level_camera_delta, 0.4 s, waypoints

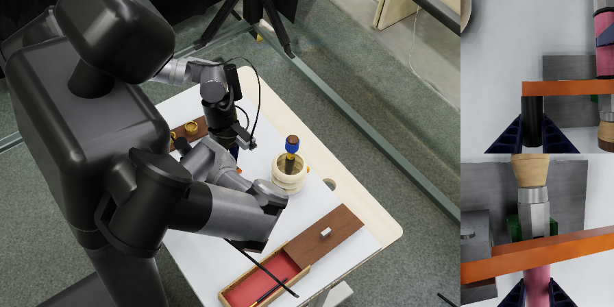R -9 1317 741, 18 96 22, 72 -28 63, 21. L 6 1303 848, 22 89 -39, -74 -11 -66, 18. Camera 1369, 0 83 56, 100 0 0

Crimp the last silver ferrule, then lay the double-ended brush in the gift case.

R499499499500500500479 L497454496496500504482
